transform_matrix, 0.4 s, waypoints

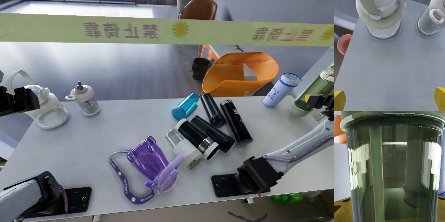R 305 -754 143, 92 15 -36, -18 98 -5, 72. L 184 378 236, 46 17 -87, 35 -94 0, 93. Camera -95 -5 542, 64 -10 -76, -10 -99 5
right matrix: -0.347 -0.182 0.920 0.305 -0.110 0.982 0.153 -0.754 -0.931 -0.048 -0.361 0.143; gripper: 0.072
left matrix: 0.818 0.347 0.458 0.184 0.304 -0.938 0.168 0.378 0.488 0.001 -0.873 0.236; gripper: 0.093

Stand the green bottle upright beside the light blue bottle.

right matrix: -0.269 -0.185 0.945 0.309 -0.062 0.983 0.175 -0.760 -0.961 -0.011 -0.276 0.159; gripper: 0.031
left matrix: 0.819 0.346 0.458 0.184 0.302 -0.938 0.169 0.378 0.488 0.000 -0.873 0.236; gripper: 0.094
